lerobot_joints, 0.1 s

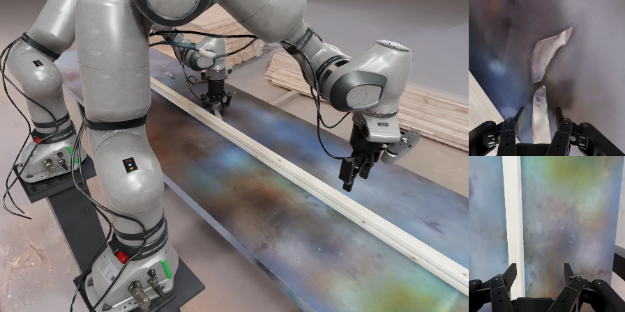R joints -14 7 -13 -127 2 133 61, 483 -549 200, 0 0 -100, -100 1 0, 74. L joints 2 44 -7 -98 8 142 -67, 660 252 13, -1 1 -100, 84 -54 -1, 51. Camera -179 -835 756, 53 61 -59, 75 -66 0
{"right_j1.pos": -14.0, "right_j2.pos": 6.8, "right_j3.pos": -13.1, "right_j4.pos": -126.7, "right_j5.pos": 2.4, "right_j6.pos": 132.9, "right_j7.pos": 61.4, "right_grip.pos": 83, "left_j1.pos": 1.9, "left_j2.pos": 44.3, "left_j3.pos": -7.0, "left_j4.pos": -98.5, "left_j5.pos": 7.6, "left_j6.pos": 141.6, "left_j7.pos": -67.3, "left_grip.pos": 57}

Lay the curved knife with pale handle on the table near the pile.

{"right_j1.pos": -14.0, "right_j2.pos": 6.8, "right_j3.pos": -13.1, "right_j4.pos": -126.7, "right_j5.pos": 2.4, "right_j6.pos": 132.9, "right_j7.pos": 61.4, "right_grip.pos": 83, "left_j1.pos": 1.9, "left_j2.pos": 44.0, "left_j3.pos": -6.9, "left_j4.pos": -99.0, "left_j5.pos": 7.6, "left_j6.pos": 141.9, "left_j7.pos": -67.4, "left_grip.pos": 56}
